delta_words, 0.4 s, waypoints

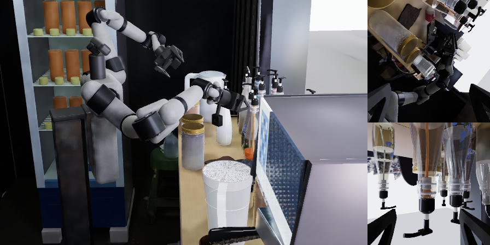R 222 522 1636, 72 44 54, -60 1 80, 72. L -39 443 1926, 54 43 -72, 66 -75 4, 90. Camera 767, 0 34 94, 100 0 0

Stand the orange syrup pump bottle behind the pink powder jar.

R right 41 down 23 away 29 tipaway 1 cw 1 tipright 1 open 1 L right 0 tipaway 0
